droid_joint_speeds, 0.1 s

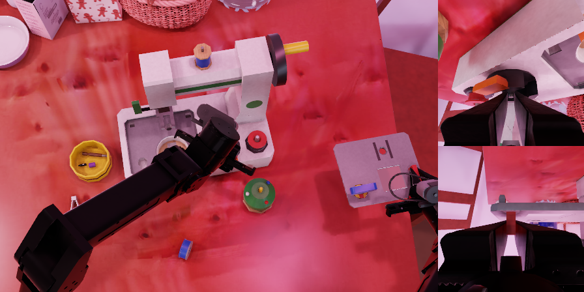R joints -45 63 37 -18 -43 -34, 287 -417 170, 85 14 -51, -16 99 0, 8. L joints -47 121 90 -21 -10 -12, 390 -68 83, 54 -32 -78, 53 85 1, 9. Camera -13 -43 1106, 36 -1 -93, -3 -100 0

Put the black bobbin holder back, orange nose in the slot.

[0.00, 0.00, 0.00, 0.00, 0.00, 0.00, 1.00, 0.18, -0.42, -0.65, 0.26, 0.09, 0.13, 1.00]
